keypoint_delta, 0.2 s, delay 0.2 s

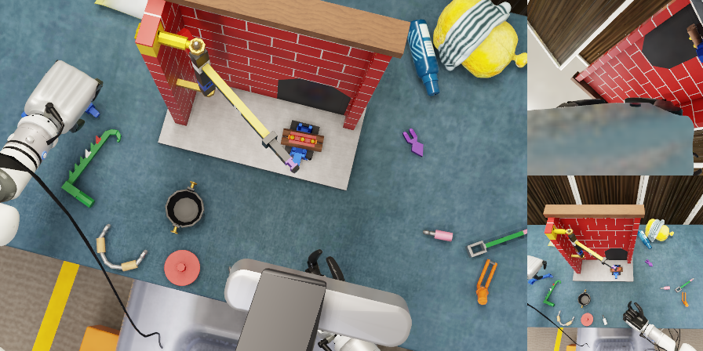R 107 1246 80, 9 -47 88, -56 70 44, 23, tips -13 77 128, -11 123 133, -17 90 80, -35 89 75, -54 94 72. L -305 1175 326, 19 98 -6, 42 -3 91, 35, tips 20 67 130, 23 124 136, 24 86 78, 40 87 71, 58 93 65. Camera 1360, 0 98 18, 100 0 0

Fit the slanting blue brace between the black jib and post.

R500500500503496498497504502t500500500i500500500m500500500l500500500 L434584539503499509513498491t500501500i500499500r500500500
